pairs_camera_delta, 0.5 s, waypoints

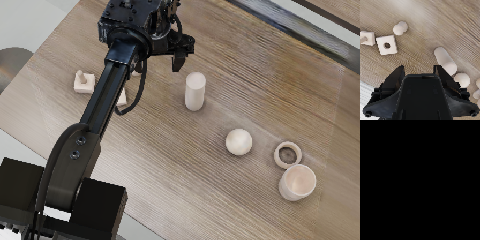R -31 -83 680, 1 33 94, 100 -5 0, 43. Camera 748, 0 -33 -95

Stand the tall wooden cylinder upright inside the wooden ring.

position x=+52 y=+10 z=+3 rotation rx=+0.2 ry=+0.9 rz=+3.9 grip=+1
